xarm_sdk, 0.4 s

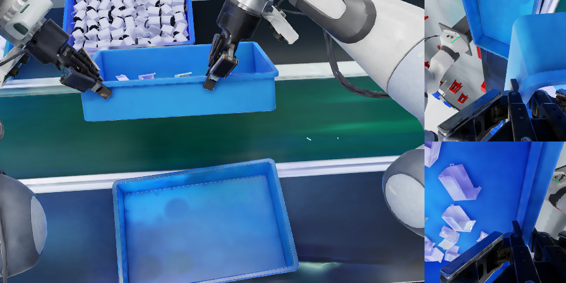R 532 -2 366, -48 45 -75, -85 -3 52, 12. L 531 209 364, -40 -64 -65, 85 0 -53, 12. Camera 51 31 1081, 44 -4 -90, -8 -100 0
right.set_servo_cartesian([532.2, -2.2, 366.3, 145.3, 23.5, -103.4])
right.set_gripper_position(118)
left.set_servo_cartesian([531.0, 209.4, 364.0, -141.1, 33.0, 114.0])
left.set_gripper_position(113)

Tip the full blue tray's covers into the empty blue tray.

right.set_servo_cartesian([387.1, -23.6, 374.5, 140.1, 21.7, -104.3])
right.set_gripper_position(1)
left.set_servo_cartesian([374.0, 189.3, 368.4, -135.0, 29.8, 119.2])
left.set_gripper_position(0)
